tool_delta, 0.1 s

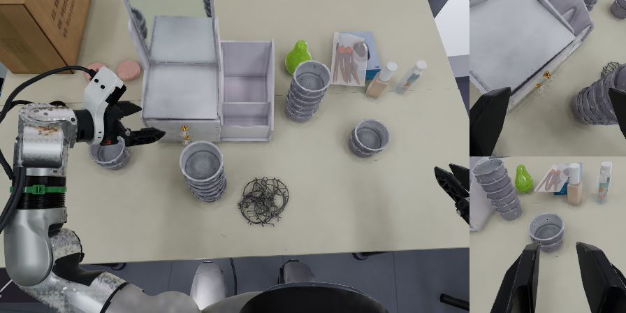R 365 522 180, -28 38 88, 96 19 22, 29. L -156 512 270, 68 62 40, 65 -25 -72, 79. Camera 694, 0 93 37, 100 0 0

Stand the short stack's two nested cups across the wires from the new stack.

R500500500500500500501 L459447480513510496501
